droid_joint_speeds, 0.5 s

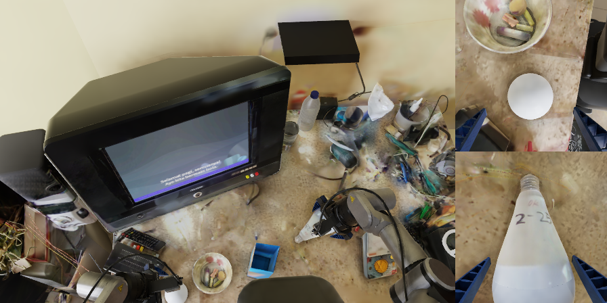R joints -42 -50 37 -62 106 -67 -23, 436 -291 60, 9 24 -97, 84 50 20, 100. L joints 4 60 -18 -111 -104 -60 -25, 234 249 76, 8 -46 -88, -98 -18 0, 101. Camera 59 56 1270, 49 -2 -87, -6 -100 -1

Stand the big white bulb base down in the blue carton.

[-0.01, 0.05, 0.01, 0.07, 0.01, 0.03, -0.03, 0.00, 0.00, 0.00, 0.00, 0.00, 0.00, 0.00, 0.00, 0.00]
